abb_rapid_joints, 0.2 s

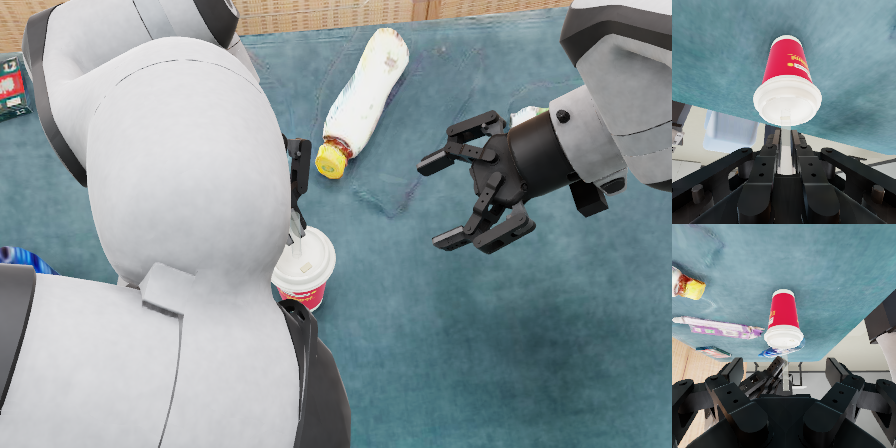R joints 0 4 -9 -135 58 111 -1, 471 -151 207, -1 80 -60, -100 -1 1, 85. L joints 125 -41 -128 -96 -51 78 -64, 482 7 175, -60 -34 -73, 49 -87 0, 10. Camera 93 -2 897, 47 -5 -88, -12 -99 0
T_ROB_R: MoveAbsJ [-0.3,3.7,-8.7,-135.1,57.9,110.7,-0.6], vmax, fine, tool0;
T_ROB_R: g_MoveTo 84.8;
T_ROB_L: MoveAbsJ [125.4,-41.1,-128.0,-95.6,-51.1,77.5,-64.2], vmax, fine, tool0;
T_ROB_L: g_MoveTo 9.8;

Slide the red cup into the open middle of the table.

T_ROB_R: g_MoveTo 84.9;
T_ROB_L: MoveAbsJ [125.4,-42.4,-128.3,-95.9,-52.1,78.3,-63.4], vmax, fine, tool0;
T_ROB_L: g_MoveTo 39.7;
